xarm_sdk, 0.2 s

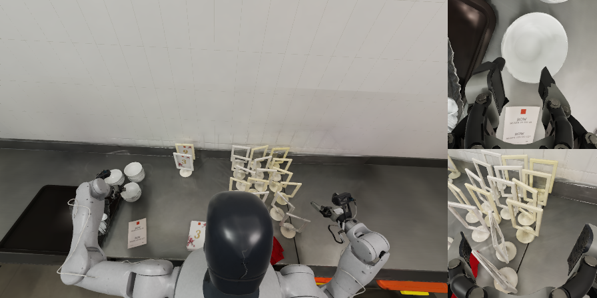R 356 -444 346, 90 37 -25, 38 -93 -3, 121. L 451 619 144, 45 -1 -89, 42 -88 22, 37. Camera -60 35 1157, 65 -1 -76, 3 -100 3
right.set_servo_cartesian([356.3, -443.7, 346.3, -173.7, -75.6, 16.0])
right.set_gripper_position(850)
left.set_servo_cartesian([450.7, 619.0, 144.3, 166.0, -23.1, 31.1])
left.set_gripper_position(261)

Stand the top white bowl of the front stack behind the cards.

left.set_servo_cartesian([459.7, 643.5, 120.3, 165.7, -23.1, 31.1])
left.set_gripper_position(251)
